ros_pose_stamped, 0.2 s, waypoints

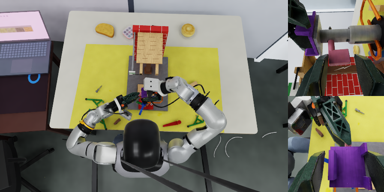R 251 -13 232, 0 73 -68, 100 0 0, 50. L 257 22 189, 46 -89 -4, 1 5 -100, 34. Camera -5 0 1024, 30 -1 -96, 0 -100 1
right_pose: {position: {x: 0.2512, y: -0.0128, z: 0.2316}, orientation: {x: -0.648, y: -0.649, z: -0.284, w: 0.281}}
right_gripper: {position: 0.0498}
left_pose: {position: {x: 0.2569, y: 0.0218, z: 0.1894}, orientation: {x: -0.163, y: 0.702, z: -0.671, w: 0.174}}
left_gripper: {position: 0.0339}

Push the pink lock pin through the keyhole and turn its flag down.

right_pose: {position: {x: 0.2540, y: -0.0162, z: 0.2359}, orientation: {x: -0.648, y: -0.647, z: -0.288, w: 0.280}}
left_pose: {position: {x: 0.2553, y: 0.0249, z: 0.1930}, orientation: {x: -0.164, y: 0.700, z: -0.673, w: 0.173}}
left_gripper: {position: 0.0326}
